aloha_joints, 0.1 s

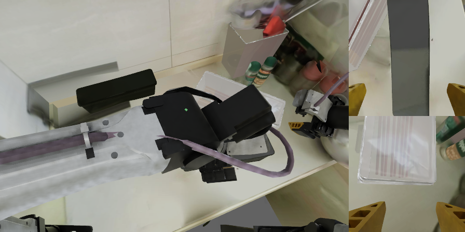R joints -24 85 49 -32 -34 -90, 322 -351 86, 51 39 -76, 84 -39 37, 57. L joints -66 108 92 -48 -6 20, 204 -102 141, 28 -36 -89, -96 -14 -25, 93. Camera 55 -6 546, 49 2 -87, 1 -100 -1
[-1.149, 1.882, 1.605, -0.838, -0.108, 0.353, 0.99, -0.425, 1.484, 0.857, -0.565, -0.601, -1.562, 0.61]

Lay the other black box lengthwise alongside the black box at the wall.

[-1.158, 1.939, 1.605, -0.832, -0.103, 0.334, 0.99, -0.425, 1.484, 0.857, -0.565, -0.601, -1.562, 0.59]
